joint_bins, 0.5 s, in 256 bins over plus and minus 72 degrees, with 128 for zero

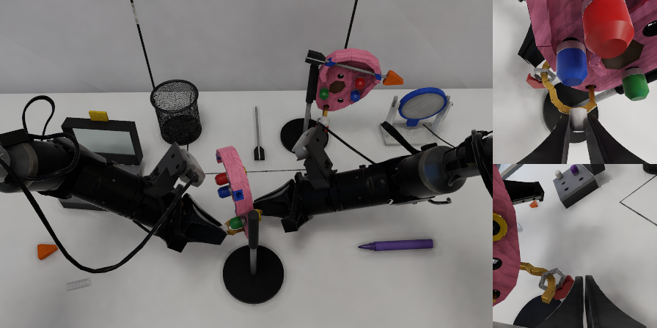R joints 15 130 -64 -85 -57 63, 364 -18 56, 11 89 -44, 83 -32 -45, 0. L joints -12 115 -58 -70 58 97, 300 51 90, -9 -80 -59, -83 -26 49, 14. Camera 2 0 623, 62 0 -78, -1 -100 -1

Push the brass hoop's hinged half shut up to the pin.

128 128 128 128 128 127 0 128 128 128 128 128 128 0
